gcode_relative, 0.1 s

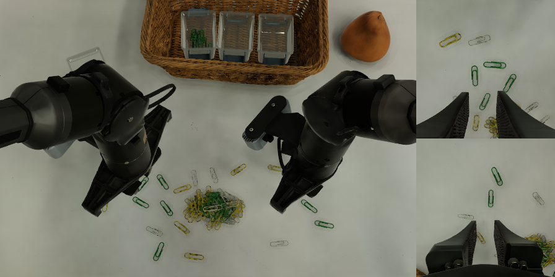R 237 -138 54, -1 -1 -100, -75 67 0, 22. L 237 104 78, 0 1 -100, 83 -56 -1, 23. Camera -8 -1 724, 43 0 -91, -2 -100 -1

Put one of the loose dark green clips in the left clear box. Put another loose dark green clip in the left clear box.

T1 G91 G1 X0.0 Y0.0 Z0.0 A0.0 B0.0 C0.0 S22.6
T2 G91 G1 X-1.1 Y0.3 Z-3.2 A0.0 B0.0 C0.0 S23.2
